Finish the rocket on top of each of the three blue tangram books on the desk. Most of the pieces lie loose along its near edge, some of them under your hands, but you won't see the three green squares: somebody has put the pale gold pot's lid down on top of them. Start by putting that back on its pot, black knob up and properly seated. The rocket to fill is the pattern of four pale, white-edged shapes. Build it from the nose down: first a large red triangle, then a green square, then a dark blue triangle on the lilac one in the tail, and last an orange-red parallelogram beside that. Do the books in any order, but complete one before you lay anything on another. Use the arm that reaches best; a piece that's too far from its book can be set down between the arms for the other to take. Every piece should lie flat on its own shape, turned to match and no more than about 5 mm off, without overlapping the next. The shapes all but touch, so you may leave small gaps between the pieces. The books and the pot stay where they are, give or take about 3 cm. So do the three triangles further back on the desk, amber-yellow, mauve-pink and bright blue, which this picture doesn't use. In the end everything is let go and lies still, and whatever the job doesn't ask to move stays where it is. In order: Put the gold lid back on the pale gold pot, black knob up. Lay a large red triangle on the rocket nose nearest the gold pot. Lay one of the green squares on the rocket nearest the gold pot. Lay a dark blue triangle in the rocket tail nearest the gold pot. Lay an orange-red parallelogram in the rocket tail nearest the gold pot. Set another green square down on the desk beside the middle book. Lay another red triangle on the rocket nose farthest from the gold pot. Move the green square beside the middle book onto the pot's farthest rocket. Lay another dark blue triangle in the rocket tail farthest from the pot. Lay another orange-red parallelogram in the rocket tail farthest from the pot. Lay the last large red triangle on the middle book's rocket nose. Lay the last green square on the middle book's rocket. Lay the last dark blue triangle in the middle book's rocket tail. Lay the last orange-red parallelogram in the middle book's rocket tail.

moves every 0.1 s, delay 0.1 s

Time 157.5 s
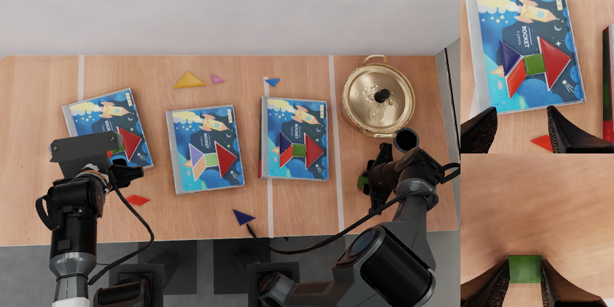C578 R596713272499600499476499403028 L450691276493594534598500519048

R492475500
R486461502
R469460506500498499490
R455468511501497499490
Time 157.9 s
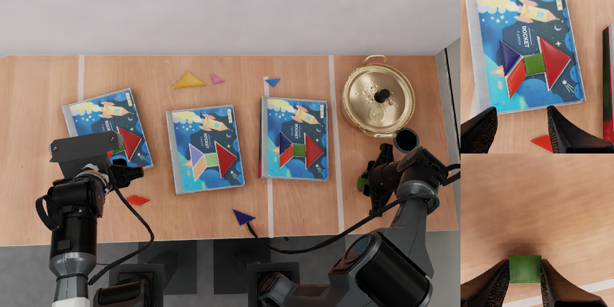C578 R592706272498600498476498403028 L450691276493594534598500519048

R435481512501494499490
R422490511500492500490
R413493512500489500490
R411493514500488500490
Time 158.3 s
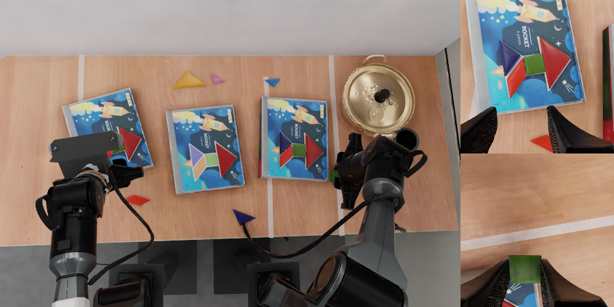C578 R568703275499600496486496401028 L450691276493594534598500519048

R410493514501487500490
R410494513501487500490
R410495512501487500490
R410494512501488500490
